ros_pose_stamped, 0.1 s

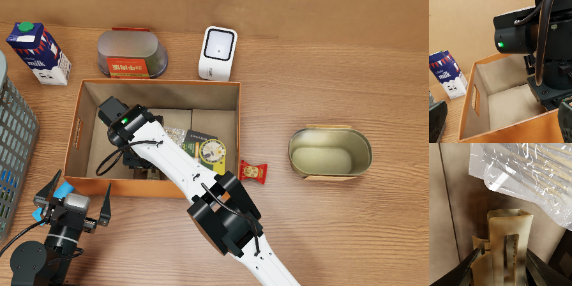R 343 128 38, 5 1 -100, 4 -100 -1, 37. L 242 230 189, 99 -13 -10, -15 -95 -28, 94. Camera 64 -44 923, 36 2 -93, 6 -100 0
right_pose: {position: {x: 0.3427, y: 0.1284, z: 0.0380}, orientation: {x: -1.000, y: -0.021, z: -0.023, w: 0.004}}
right_gripper: {position: 0.0372}
left_pose: {position: {x: 0.2422, y: 0.2297, z: 0.1889}, orientation: {x: -0.726, y: 0.153, z: -0.668, w: 0.054}}
left_gripper: {position: 0.0942}

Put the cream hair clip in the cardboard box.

right_pose: {position: {x: 0.3397, y: 0.1341, z: 0.0350}, orientation: {x: -1.000, y: -0.021, z: -0.023, w: 0.001}}
right_gripper: {position: 0.0348}
left_pose: {position: {x: 0.2422, y: 0.2297, z: 0.1890}, orientation: {x: -0.726, y: 0.153, z: -0.669, w: 0.054}}
